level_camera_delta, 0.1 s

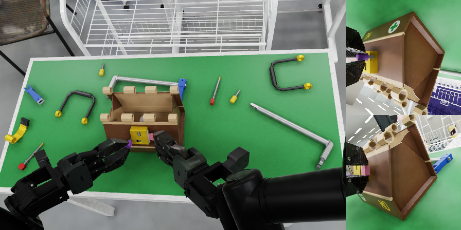R -167 761 285, -64 35 68, -8 85 -52, 16. L -246 761 271, 75 36 56, 3 -86 50, 13. Camera 915, -15 90 41, 99 16 0

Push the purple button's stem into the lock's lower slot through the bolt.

R494500501500500500484 L500500500500500500487
